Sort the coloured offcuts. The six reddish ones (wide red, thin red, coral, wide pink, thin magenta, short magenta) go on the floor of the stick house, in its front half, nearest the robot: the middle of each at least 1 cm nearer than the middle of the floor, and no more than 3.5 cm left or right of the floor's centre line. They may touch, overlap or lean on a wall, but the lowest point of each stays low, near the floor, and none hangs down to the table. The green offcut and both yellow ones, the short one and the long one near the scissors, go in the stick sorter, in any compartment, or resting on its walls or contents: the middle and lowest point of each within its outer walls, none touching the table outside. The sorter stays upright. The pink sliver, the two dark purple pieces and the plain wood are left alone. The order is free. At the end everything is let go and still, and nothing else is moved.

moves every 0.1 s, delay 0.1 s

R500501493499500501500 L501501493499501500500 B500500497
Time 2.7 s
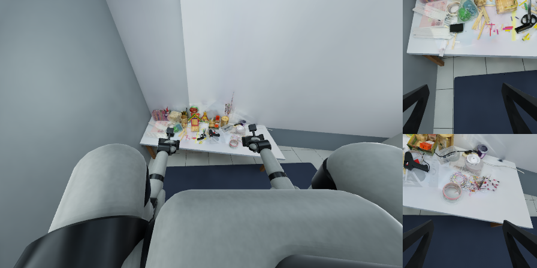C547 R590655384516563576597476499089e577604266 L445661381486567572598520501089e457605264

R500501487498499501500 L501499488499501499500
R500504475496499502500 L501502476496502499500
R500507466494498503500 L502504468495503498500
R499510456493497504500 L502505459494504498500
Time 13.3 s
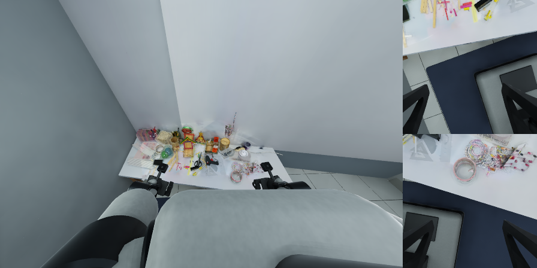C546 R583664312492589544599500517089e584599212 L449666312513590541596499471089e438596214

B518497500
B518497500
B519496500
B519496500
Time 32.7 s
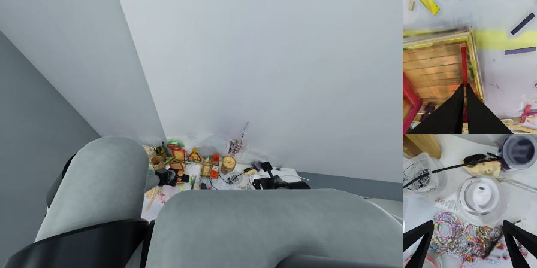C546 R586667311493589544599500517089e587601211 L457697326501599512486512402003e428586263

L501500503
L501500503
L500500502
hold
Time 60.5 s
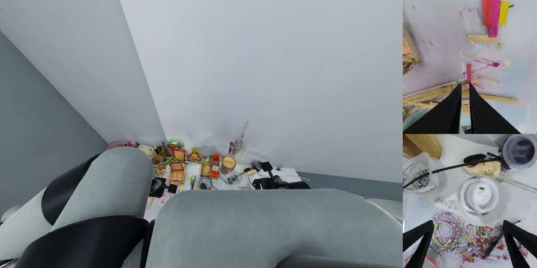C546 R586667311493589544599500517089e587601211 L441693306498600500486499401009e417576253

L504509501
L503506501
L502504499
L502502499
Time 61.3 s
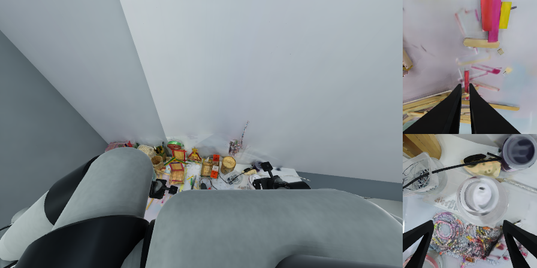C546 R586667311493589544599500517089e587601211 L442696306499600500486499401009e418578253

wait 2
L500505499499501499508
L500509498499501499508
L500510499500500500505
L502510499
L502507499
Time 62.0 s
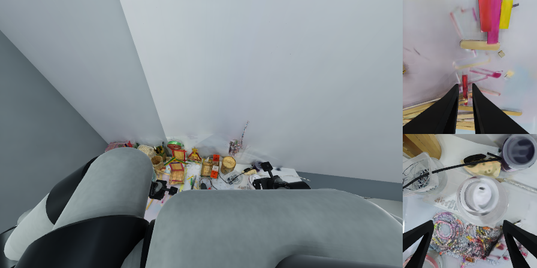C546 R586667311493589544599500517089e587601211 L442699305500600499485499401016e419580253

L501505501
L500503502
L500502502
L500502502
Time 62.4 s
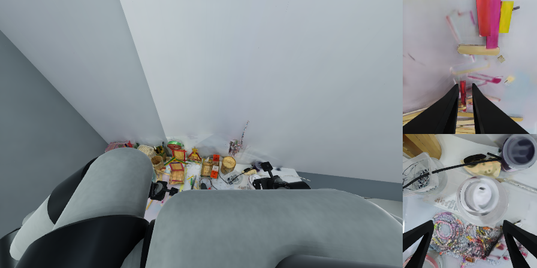C546 R586667311493589544599500517089e587601211 L442700305500600498484498401016e420582253

L500502502
L500502501
L500502501
L500502502
L500502501
L500502501
L500502502
L500502502500500500490
L500502502500500500490
L500502499
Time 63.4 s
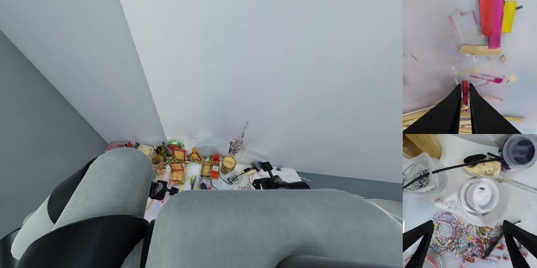C546 R586667311493589544599500517089e587601211 L442700305500600498484498401007e420582253

L500501500
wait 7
L504500500501500499500
L507499500501500497500
L511499499500499497500
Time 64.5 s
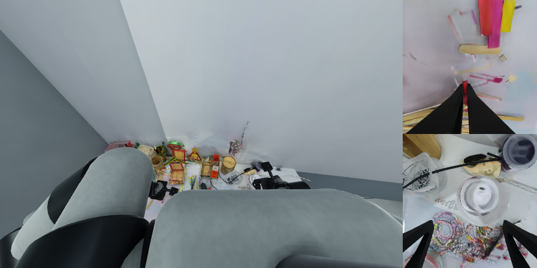C546 R586667311493589544599500517089e587601211 L442700305500600498484498401005e421582253

L516499499499500497500
L515499499499500497500
L512500499
L507496498
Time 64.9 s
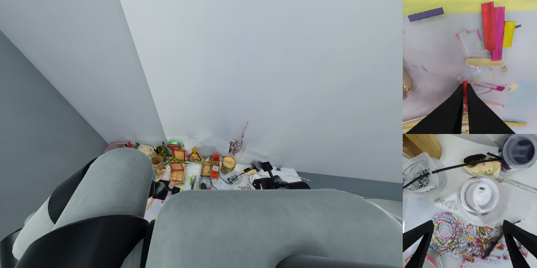C546 R586667311493589544599500517089e587601211 L446700306503600499483500401005e421582253

L506492498
L505487502
L503484504500498501500
L510477511
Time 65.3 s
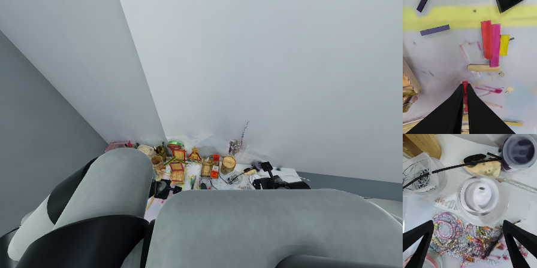C546 R586667311493589544599500517089e587601211 L449696306505600499483500401005e420581253

L514472516501499501500
L518474522502499501500
L520479525502499502500
L524485526502499502500
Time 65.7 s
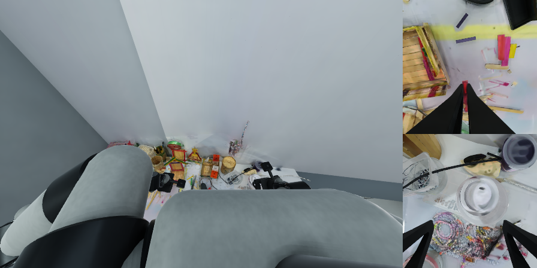C546 R586667311493589544599500517089e587601211 L455687313503600501485502401005e419579255

L529487528503499500500
L524498525503499500500
L519508521
L513519513500499501500
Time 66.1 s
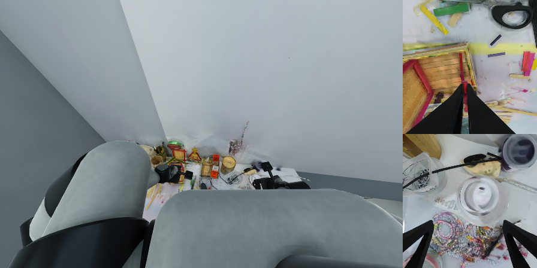C546 R586667311493589544599500517089e587601211 L464684324502600506485506401005e424584259

L513523509501500501500
L509523503
L507521501
L503515500
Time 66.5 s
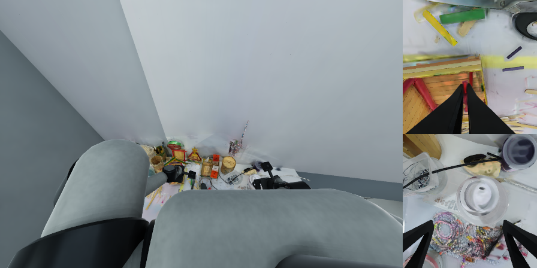C546 R586667311493589544599500517089e587601211 L467692327500600506486506401005e431590261

L502510500
L501504502
L500501503
hold
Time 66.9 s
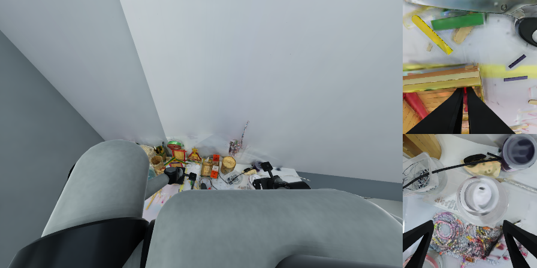C546 R586667311493589544599500517089e587601211 L468696327500600506486506401005e433593261

hold
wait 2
L500499501500500500507
L500499500500500500507
L500497500500499500505
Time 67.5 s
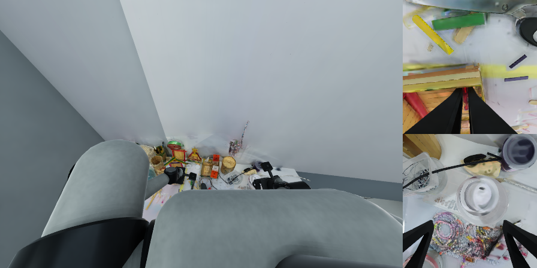C546 R586667311493589544599500517089e587601211 L468696327500600506486506401008e433592261

L499495499
L500490500499504500500
L498488498499509501500
L497486494499515501500
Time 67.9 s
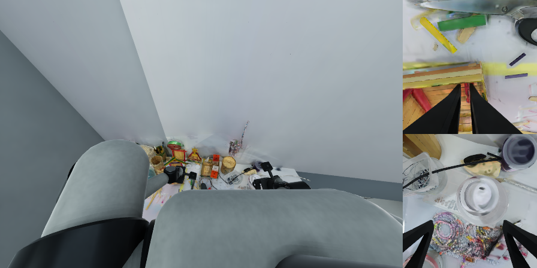C546 R586667311493589544599500517089e587601211 L468693327500600506483506402011e431591261

L497486492499520501500
L493490485498523502500
L491492482498525503500
L491496475499526503500
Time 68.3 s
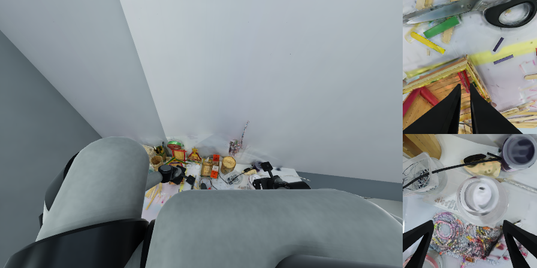C546 R586667311493589544599500517089e587601211 L468688324501600505455505411011e426584262

L491499472499525502500
L490500469498525502500
L489500469499525502500
L490499469499525501500
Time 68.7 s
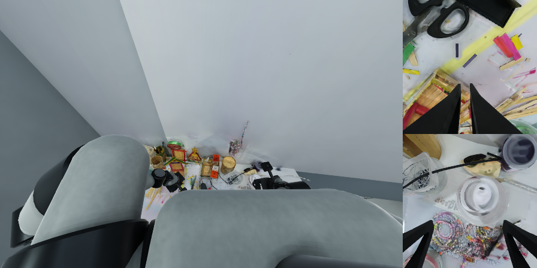C546 R586667311493589544599500517089e587601211 L465688312500600503425502434011e421576261

L490499467499525501500
L491499469499525501500
L491499471499525501500
L492503476499525501500
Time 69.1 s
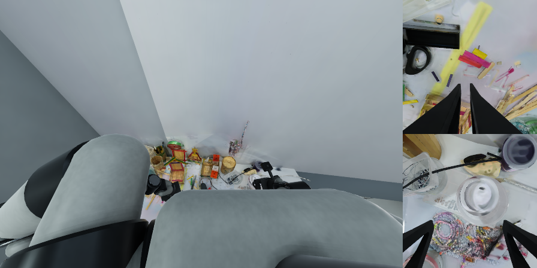C546 R586667311493589544599500517089e587601211 L461688300500600502406501465011e418571260

L494506480499525501500
L496511485499523500500
L497515488498521500500
L502515494499516500500
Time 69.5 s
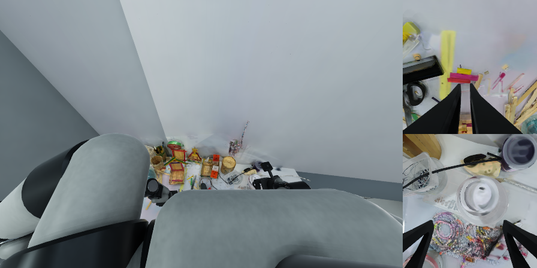C546 R586667311493589544599500517089e587601211 L458691292499600501400499500011e418570260

L505513498499512499500
L504509499499506499500
L502506499
L502503500
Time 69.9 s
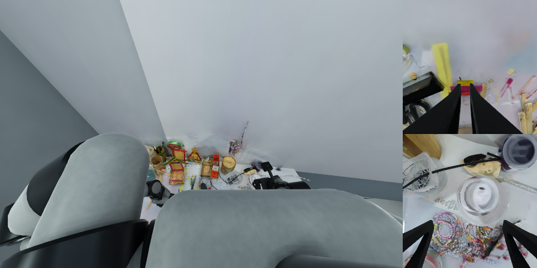C546 R586667311493589544599500517089e587601211 L458695291500600499401500514011e420574261

L501502499
hold
hold
hold
L501504499501501500525
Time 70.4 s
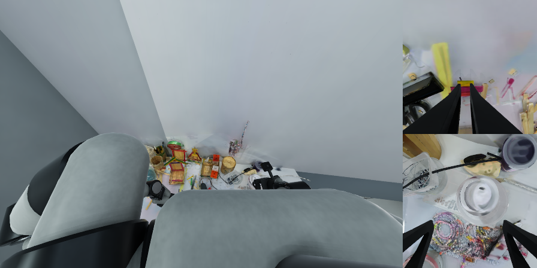C546 R586667311493589544599500517089e587601211 L459696291500600499401500515011e420575261

L501508498501501500525
L502510496500500500513
L503511497
L502507501
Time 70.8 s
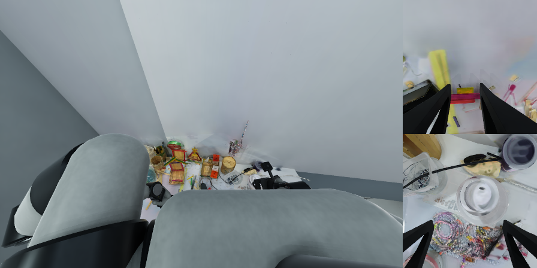C546 R586667311493589544599500517089e587601211 L458698290499600499401499516035e421576261

L502505503
L502503503
L502502503
L502501502
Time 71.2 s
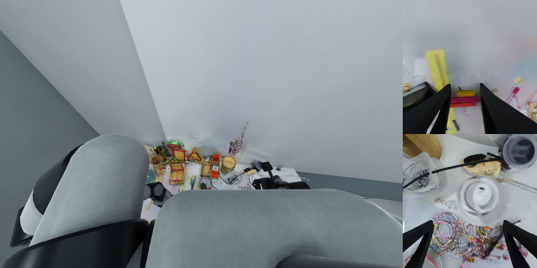C546 R586667311493589544599500517089e587601211 L459700291499600500401499516035e422578261

L501501502
L500502502
L500502501
hold
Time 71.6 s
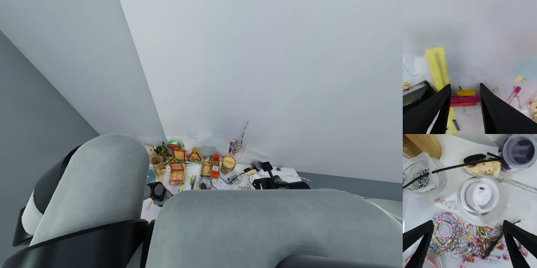C546 R586667311493589544599500517089e587601211 L459700291499600500401499516035e422578261

hold
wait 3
L501501500500501500484
L501501500500501500484
L501501500500500500492
